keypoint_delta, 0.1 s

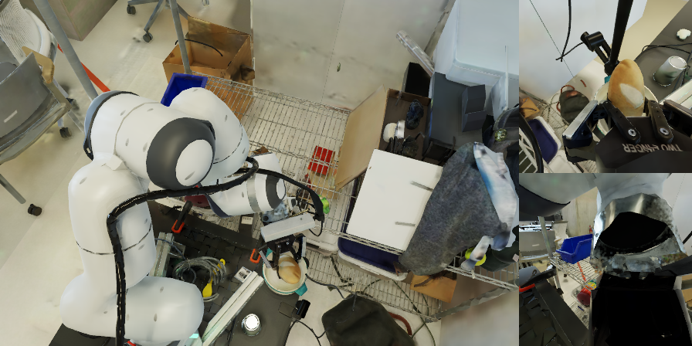R 86 1024 278, 23 66 -71, -95 -1 -32, 52. Camera 1096, 0 86 51, 100 0 0

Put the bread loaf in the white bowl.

R497505498458501486531502514
